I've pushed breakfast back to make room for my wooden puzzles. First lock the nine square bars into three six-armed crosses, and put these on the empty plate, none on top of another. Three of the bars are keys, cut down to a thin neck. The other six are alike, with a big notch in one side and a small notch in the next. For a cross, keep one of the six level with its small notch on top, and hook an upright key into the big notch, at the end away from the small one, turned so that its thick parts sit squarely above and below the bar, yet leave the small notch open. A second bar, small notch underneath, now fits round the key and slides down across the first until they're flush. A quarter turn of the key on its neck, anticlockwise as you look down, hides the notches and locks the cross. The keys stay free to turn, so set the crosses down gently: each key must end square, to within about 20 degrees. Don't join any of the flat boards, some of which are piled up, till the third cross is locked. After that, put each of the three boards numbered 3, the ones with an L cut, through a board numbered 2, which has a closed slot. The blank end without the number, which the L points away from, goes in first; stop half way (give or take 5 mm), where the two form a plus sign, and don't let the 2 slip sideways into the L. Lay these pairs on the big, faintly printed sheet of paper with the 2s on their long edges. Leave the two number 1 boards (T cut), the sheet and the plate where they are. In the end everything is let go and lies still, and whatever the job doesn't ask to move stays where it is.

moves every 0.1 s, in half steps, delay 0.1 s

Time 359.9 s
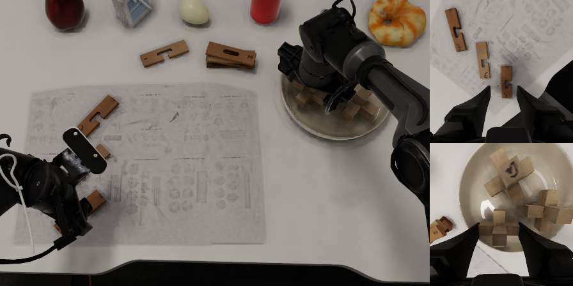C568 R549706359509599513576502435069 L448702304504599510567505426048

L481514471485498505500
L481514471485498505500
L481516471485498505500
L481516471483498506500
L484514474485498505500
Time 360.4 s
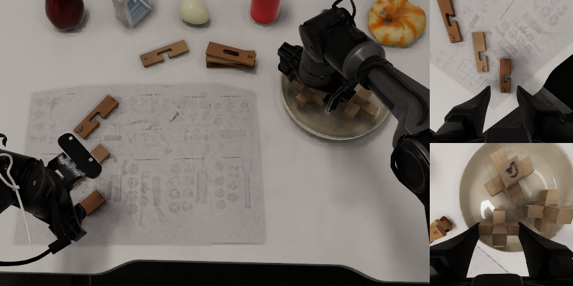C568 R549706359509599513576502435069 L445703302502600505568503426048

L488512479489498504500
L490510484491498503500
L493510486492498501500
L492510484492498501500
L493510486492498501500
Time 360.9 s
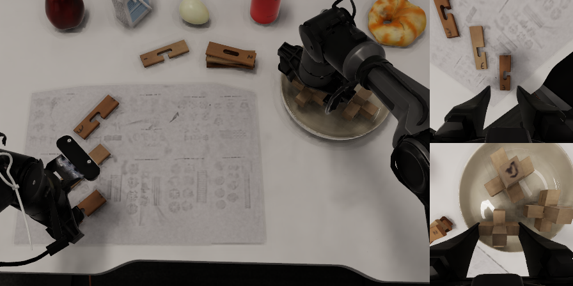C568 R549706359509599513576502435069 L444703301501600503568502426048

L495508487492498503500
L497506492
L499502496
hold
hold
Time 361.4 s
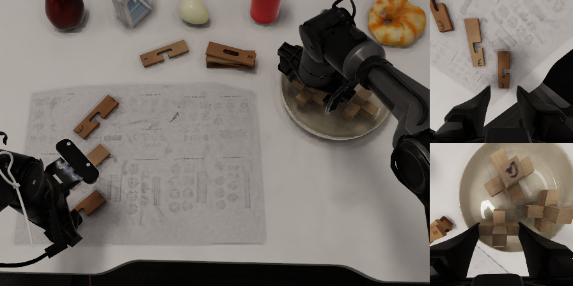C568 R549706359509599513576502435069 L444704299500600500568500427048

hold
hold
R500500500499500498517
R500500500499500498517
R502500499500500500511
hold
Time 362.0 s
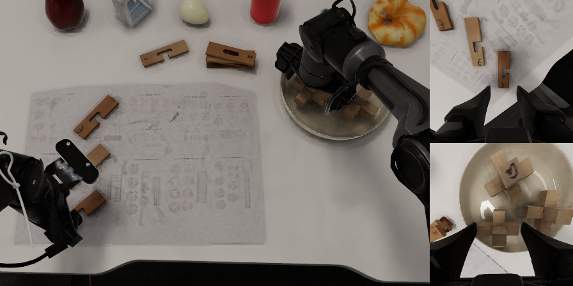C568 R550706359510599513576501435084 L444704299500600500568500427048

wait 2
R499496498
R499494496
R495456491
R493420486
R515406488507488502496
R538406495512476504500
R551424499517464505492
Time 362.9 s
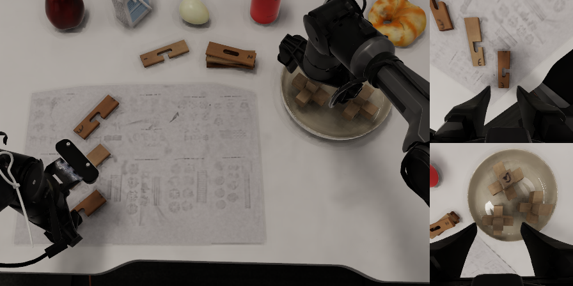C568 R550695357509598516579502439082 L444704299500600500568500427048

R558438503518460504494
R550448510521458505491
R543450512522456507493
R533456516522456507491
R527460516522456507494
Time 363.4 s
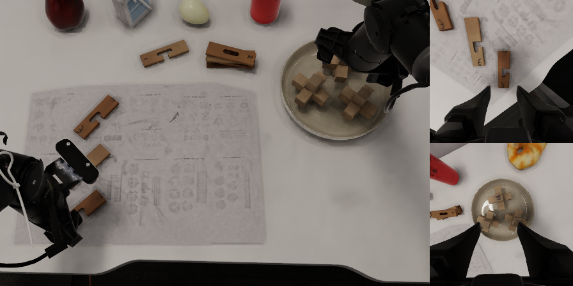C568 R562684358500596528593510465068 L444704299500600500568500427048

R517464519522456507491
R514468521524456508493
R506474521524458508491
R500478523524458508494
R492482526524458506495
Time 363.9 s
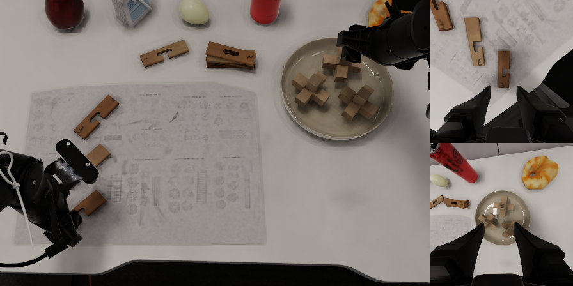C568 R565679362483591538598519500052 L444704299500600500568500427048

R489484527524458506500
R482490528524458506500
R476498528524458506500
R470506528524458506500
R466510529524458506500
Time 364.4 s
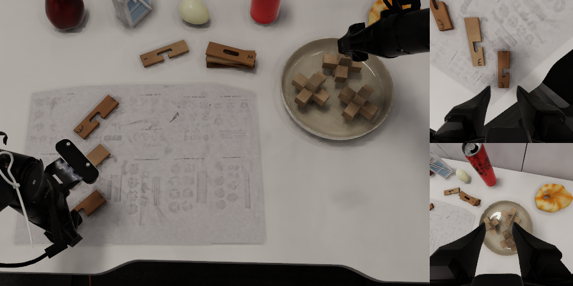C568 R561678365467584543593521531050 L444704299500600500568500427048

R460514529524458506500
R454514531524458508500
R446516532524458508500
R441516532524458508500
R433522526522458507500
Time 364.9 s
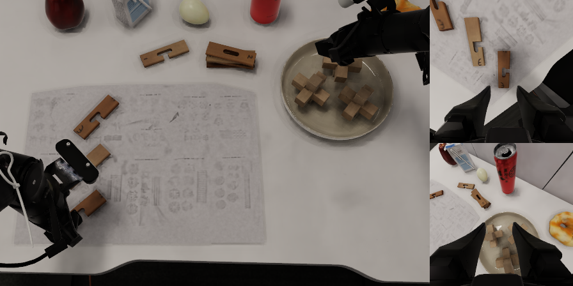C568 R552684371449575541576517563050 L444704299500600500568500427048

R426524524522458507500
R418528519522456509500
R415530518520456510500
R438516511515470507500
R439516509513472508500
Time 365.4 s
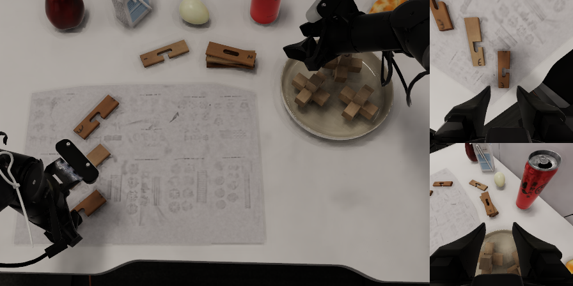C568 R538692375436569534554509583050 L444704299500600500568500427048

R438516510513472508500
R438516510513472508500
R443516506511476507500
R450510503508480506500
R459506504508484506500
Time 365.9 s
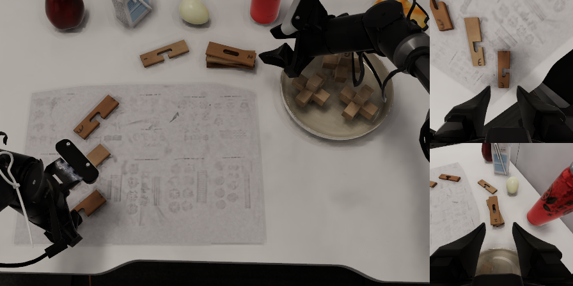C568 R529697376430565528540504591050 L444704299500600500568500427048

R465502504506488506500
R471500502505490507500
R473498501505492507500
R475496502504492505500
R475496502504492505500
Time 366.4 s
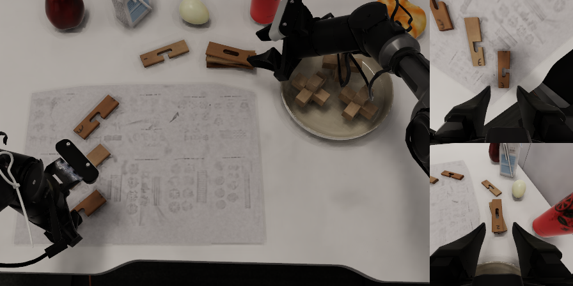C568 R523700377427564525533501594050 L444704299500600500568500427048

R475496502502492506500
R481496500502492506500
R487494498501496504500
R491492499
R491490499
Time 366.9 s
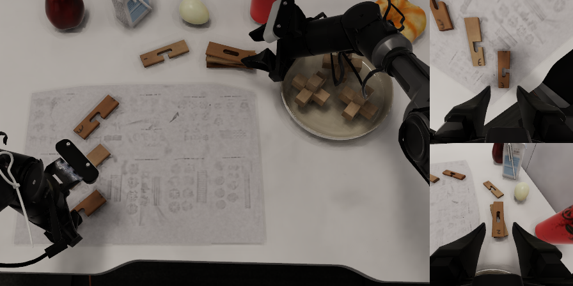C568 R521701377426563523530500595050 L444704299500600500568500427048

R494490500
R494490500
R494490500
R496492499
R496492501
R498494501
R498496501
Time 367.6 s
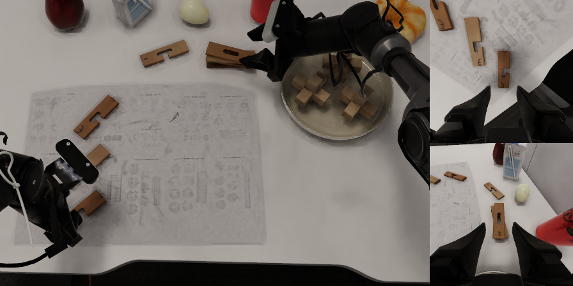C568 R520701377425562523529500596050 L444704299500600500568500427048

hold
hold
R487506505 L502516499
R476512509501498502500 L502530499
R475518507 L501530497
R479526506 L501530497
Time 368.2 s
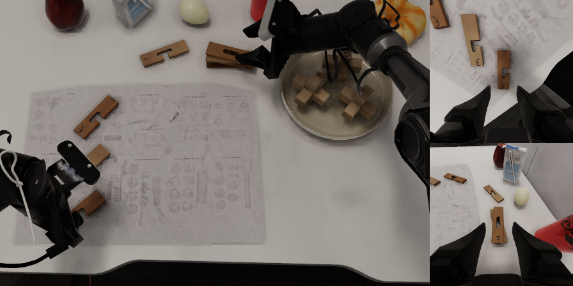C568 R518700378424561523528498596050 L444707299499600498568499427048

R482526504 L501528497
R485524505 L501526497
R487522507 L501524497
R492520507 L501518496
R492520507497504499492 L501518496501500497493
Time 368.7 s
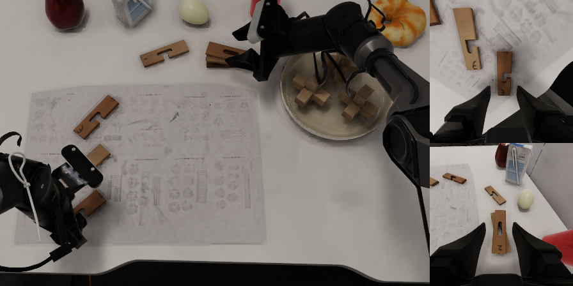C568 R513703378423561522527499596050 L444712299499600499569500427048

R492520507497504499492 L500518494501500497493
R493520509 L498518494
R496518508 L500514494
R500514506 L501508496
R504512505 L501506496
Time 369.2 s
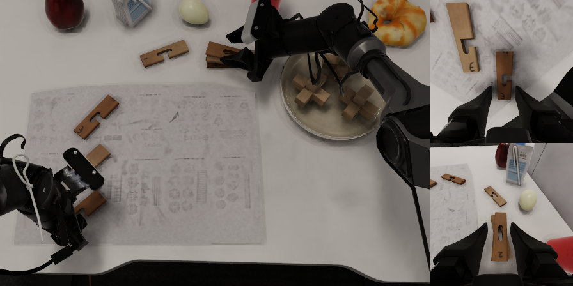C568 R511705379423560521527500596043 L444714299500600500568500427042

R506512506 L500504494
R506512506 L500504494
R506512506 L500504494
R504512505 L501502496
R503508503
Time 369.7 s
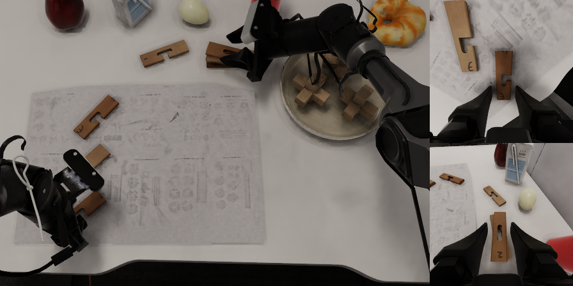C568 R511705379424561522528500596043 L444714299500600499568499427042

R503504501
hold
hold
hold
R500500500500500500474 L500500500500500500473
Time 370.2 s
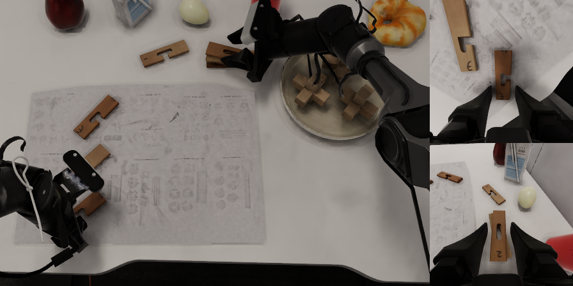C568 R512706379424561522528500596043 L444715298500600499568499427042

R500500500500500500474 L500500500500500500473
R500500500500500500487 L500500500500500500487
L500500500500500500489
L500500500500500500489
L500500500500500500489
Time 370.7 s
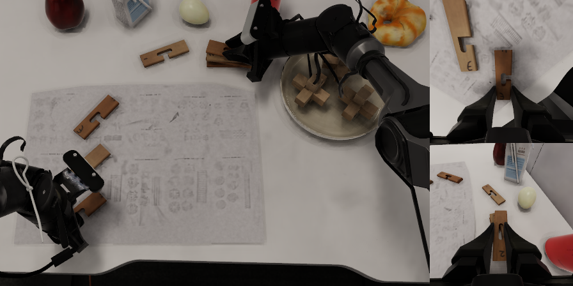C568 R512706379424561522528500596017 L444715298500600499568499427027

hold
R500498500 L500498500
R502498499 L500496500
R500488500 L500486500
R500480500 L500478500
R504450494499504498500 L506450506508502497490
R507420489499508498500 L512424510513504495490
R505402477492520496500 L540406528517510488490
R501404466487532494500 L567402538517516481490
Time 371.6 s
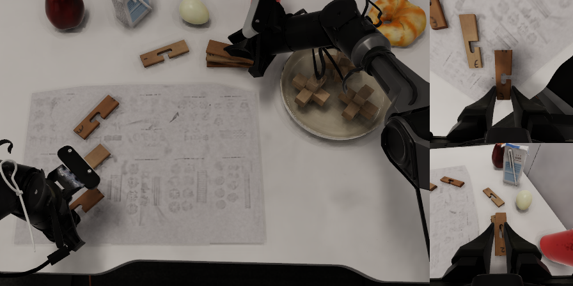C568 R513696378426563524533502594017 L445705300503600505567502426027

R497428463485534495500 L580420539508520480490
R499448467486532497500 L582438534498520482490
R502462470487530498500 L583450530490520484490
R503478480491520499500 L557470518490514489490
R504478482493522498500 L558476513488514490490
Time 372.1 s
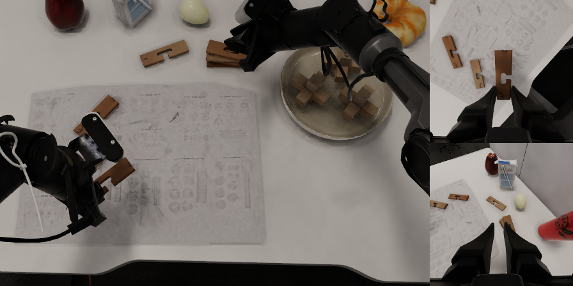C568 R512686372434568532551509585017 L459693307515599505559495419027

R505476477493524498500 L569476514487518488490
R504472471492528501500 L583470517485522486490
R504466464491534503500 L561476510490516491490
R505464460489540506500 L533486503494510496490
R505466456491544510500 L513492500
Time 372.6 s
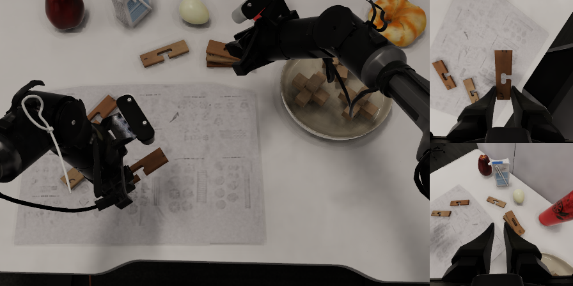C568 R513681366441571540566514573017 L471689310522597496550485415026

R505466454491546512500 L508494499
R505468454495544515500 L506494500
R504468452496544518500 L507494502
R501470451498542524500 L506496500
R498472448497538529500 L504496501
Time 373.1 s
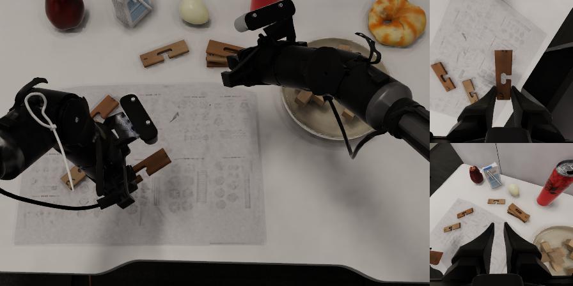C568 R513675356450569552584525548017 L472689310522597495548484414026

R493474445499534532500
R489476445499532534500
R484478442496528537500
R478482440493524541500
R473490435490518544500
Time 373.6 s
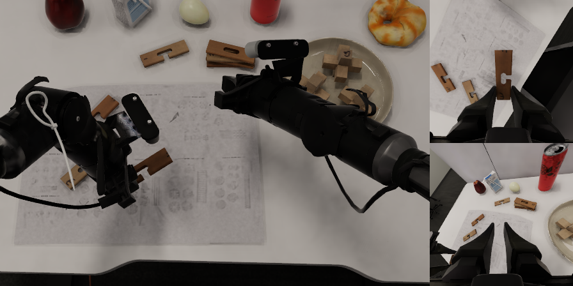C568 R511671343450560562586544527017 L473689310522597494548484414026

R467496431489512546500
R459506426486506543500
R452514424484500540500
R463514443487500530500
R464518460490498520500
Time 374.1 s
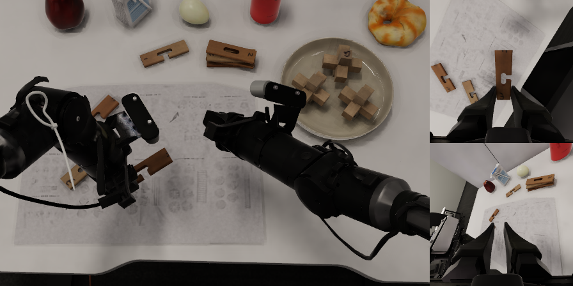C568 R503673328439551560570570512017 L473689310522597494548484414026

R465524472492498513500
R464528477494496508500
R470526481495496504500
R481518488
R481512494
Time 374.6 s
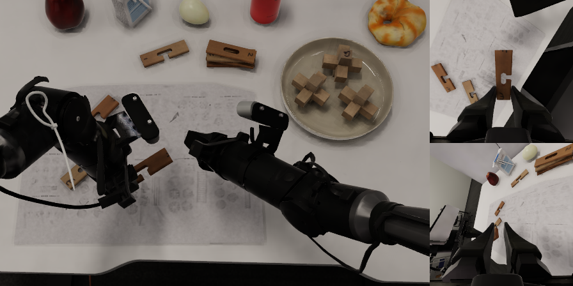C568 R497679323435550557566575509017 L473689310522597494548484414026

R481506500
R480504503
R480502503
R480502503
R480502503
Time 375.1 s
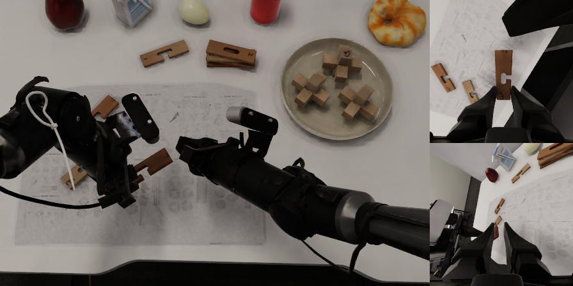C568 R493681322435551556566575509017 L473689310522597494548484414026

R484500503
R491498503
R495496504
R495496504
R495496504
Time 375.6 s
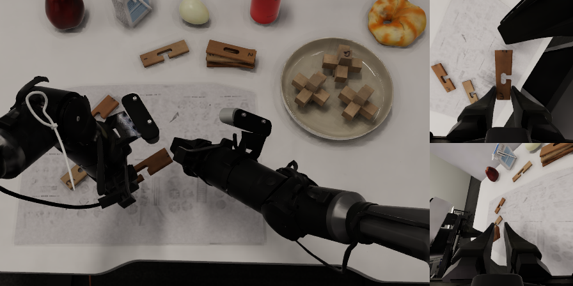C568 R492681323435551556566575509017 L473689310522597494548484414027

R497496503
R496496501
hold
hold
hold
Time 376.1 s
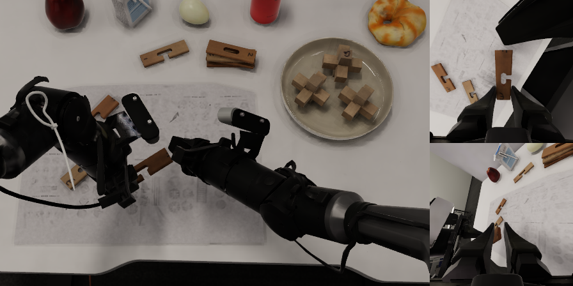C568 R491681323434550557566575510017 L473689310522597494548484414027

hold
R508488523506500494505 L472490506507498502490
R516474545514498485505 L444480509515498505490
R523468560518498479500 L424472512520498508490
R531474563516496473506 L411470506523500511490
R532480559513494470506 L405472502522500515490
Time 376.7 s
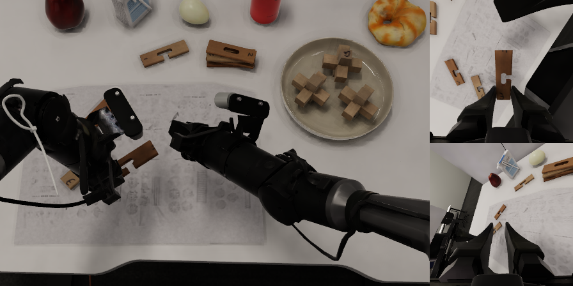C568 R493677331438550560572567518024 L464684312520598504550493414027

R532486554511492471500 L409472496522500515490
R533492550510490469506 L410474492521498518490
R535498549508490469506 L408474486521498518490
R533506545508488468500 L409476484519498519490
R537512550506484464506 L438486486514500514490
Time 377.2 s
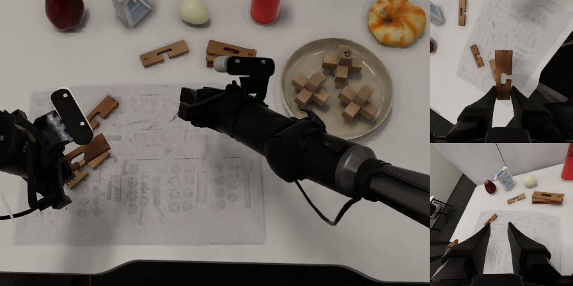C568 R498674343444556561582550529032 L447678311511598519551511415027

R541516555505478460506 L467496491506500511490
R544518559504472458509 L485502495502500506490
R545520556505468460506 L490502495
R542522551502464465508 L492502494
R541524549503462467505 L492502494
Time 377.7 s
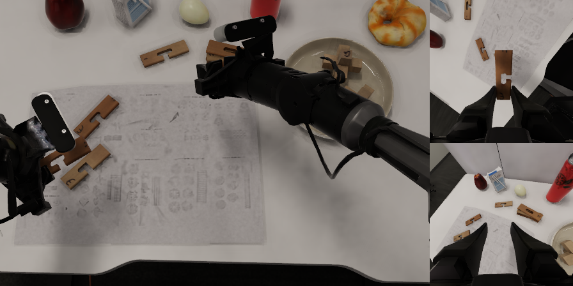C568 R505676354449566556585528544044 L443677310508598521550514415027

R538524546503458471500 L492502496
R536524542501458474500 L495500498
R533528539503456478500
R532530537504454482500
R529532534505452485500
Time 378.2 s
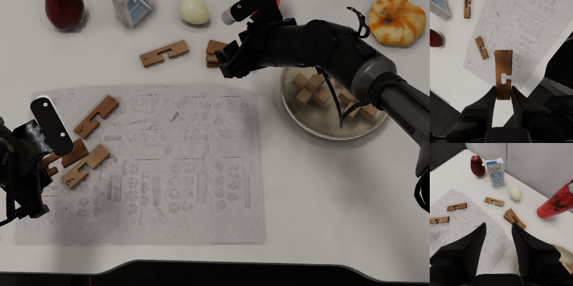C568 R513681367447574543570509571048 L442677310507598521550515415027

R529534532504452488500
R525542529506452492500
R522544526504454494500
R516534515501466497500
R509530507500474500500
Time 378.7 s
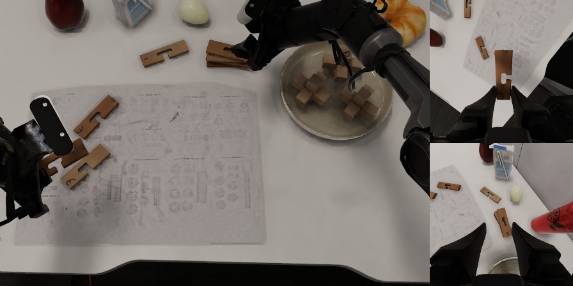C568 R518690375441575529545501589048 L442677310507598521550515415027

R505526502498480501500
R503524501498482501500
R504522501498486501500
R504518499497488503500
R504516499497490503500
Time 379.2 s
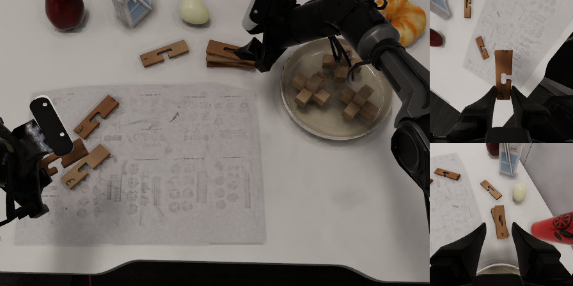C568 R518696377438575525535498594048 L442677310507598521550515415027

R504514499497490503500
R506512498496490501500
R506512498496490501500
R505506496496494501500
R504502494
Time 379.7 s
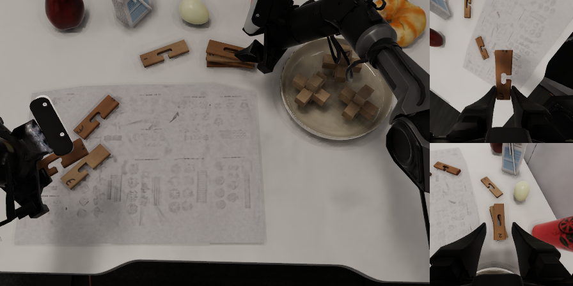C568 R518699378437574522530498595048 L442677310507598521550515415027

R504498492
R504496492
R504496492
R504496492
R502496493
R501496496
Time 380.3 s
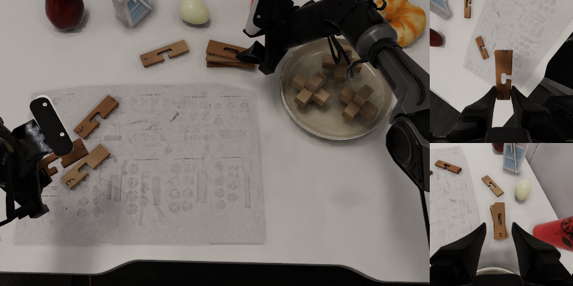C568 R519699378436574520529499596048 L442677310507598521550515415027

R501496497
hold
hold
hold
hold
hold
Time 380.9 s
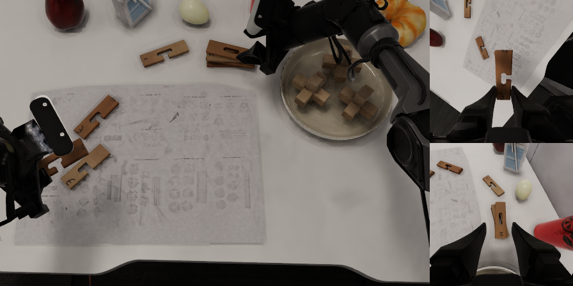C568 R519699377436574520529500596048 L442677310507598521550515415027

hold
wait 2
R496504506500498500500
R493508511
R483518512500496500500
R477530508
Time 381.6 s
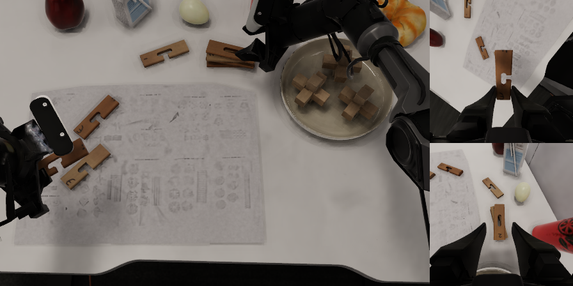C568 R518698379435573520529499596048 L442677310507598521550515415027

R482528502
R481528500
R481524500
R482524502
R484524503
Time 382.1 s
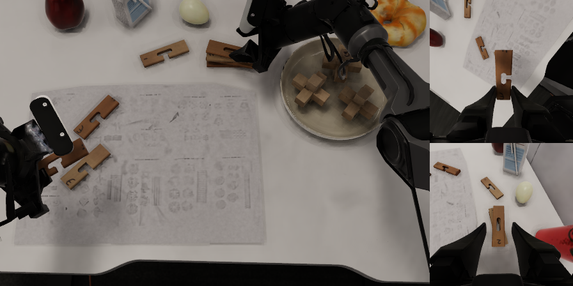C568 R515702379435573519528501596048 L442677310507598521550515415027

R487522505
R487520505501500497494
R487522505501500497494
R487520505
R489518504
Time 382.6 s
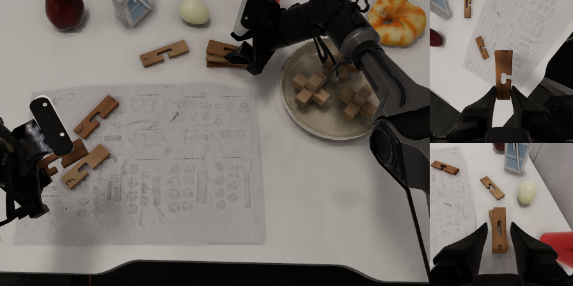C568 R513705380435573518528501596043 L442677310507598521550515415027

R492514503
R496510501
R496510501
R496510501
R496510501
R497508503
R499506503
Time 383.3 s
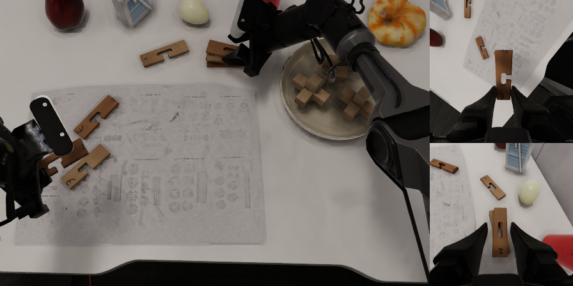C568 R512706380435574518527501596043 L442677310507598521550515415027

hold
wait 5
R500504500
hold
R500502500
R500500500500500500472
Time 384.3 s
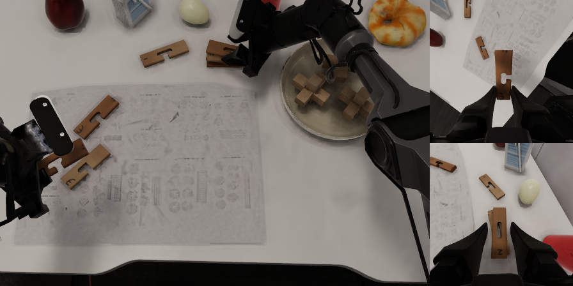C568 R512707380435574518528500596043 L442677310507598521550515415027

R500500500500500500472
R500500500500500500486
R500500500500500500489
R500500500500500500489
R500500500500500500489
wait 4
R500498500
R500494500
R500486500
R500478500
R496448495500506500490
